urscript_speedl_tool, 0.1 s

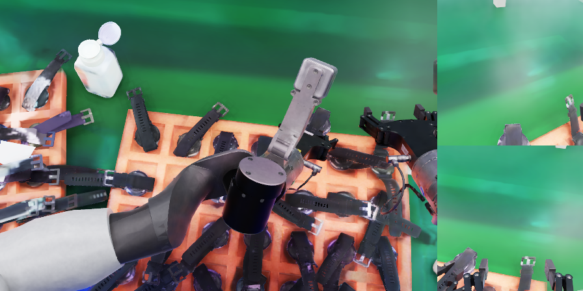R 268 616 286, -3 59 80, 100 -2 5, 71. L 161 700 295, 46 64 62, 86 -15 -49, 19. Camera 769, 0 93 36, 100 0 0

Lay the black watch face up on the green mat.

speedl(in_tool([0.029, -0.085, 0.028, 0.27, -0.09, 0.44]), a=5) # right
rq_move(23) # right
speedl(in_tool([0.058, -0.050, -0.051, -0.30, 0.06, -0.69]), a=5) # left
rq_move(255) # left
